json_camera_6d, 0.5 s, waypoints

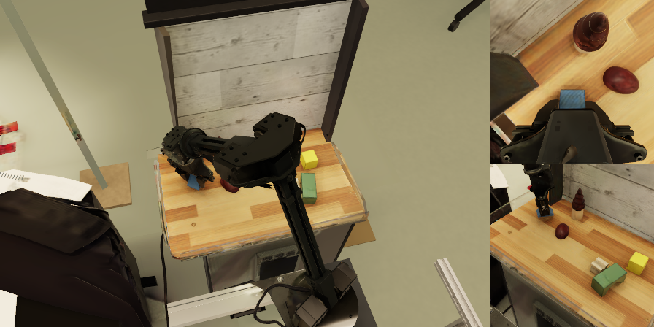R -105 30 844, 11 44 89, 91 33 -27, 29. Camera 744, 0 -56 -83
{"arm": {"position": [-0.105, 0.030, 0.844], "rotation": [0.412, -0.835, 0.364, 0.905, 0.329, -0.269], "gripper": 0.029}}

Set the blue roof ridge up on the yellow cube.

{"arm": {"position": [-0.108, 0.022, 0.835], "rotation": [0.413, -0.836, 0.361, 0.909, 0.352, -0.224], "gripper": 0.021}}
